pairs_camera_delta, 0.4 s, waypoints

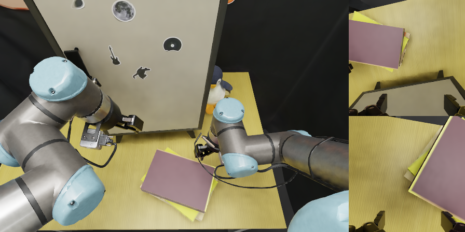R 146 152 812, 1 54 84, -99 15 -8, 88. L -152 36 639, 13 32 94, -98 -10 17, 87. Camera 918, -1 -53 -84

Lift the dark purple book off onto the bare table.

R: position x=+0 y=+0 z=+0 rotation rx=+0.1 ry=-0.1 rz=+0.0 | L: position x=+95 y=+171 z=+72 rotation rx=-9.5 ry=-0.1 rz=+8.0 grip=+1
